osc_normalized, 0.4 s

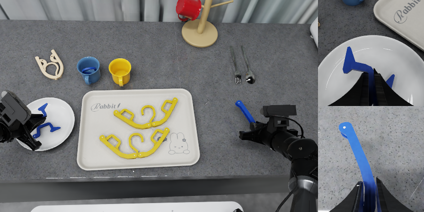R 279 -367 75, 65 5 -76, 3 -100 -4, 13. L 317 287 74, 58 -43 -69, -71 -69 -16, 7. Camera 12 -16 745, 45 -7 -89, -5 -100 6

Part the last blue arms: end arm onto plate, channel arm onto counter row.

[-0.015, -0.223, -0.079, 0.013, 0.011, -0.207, 1.00, 0.057, 0.116, -0.113, -0.036, 0.067, 0.040, 1.00]
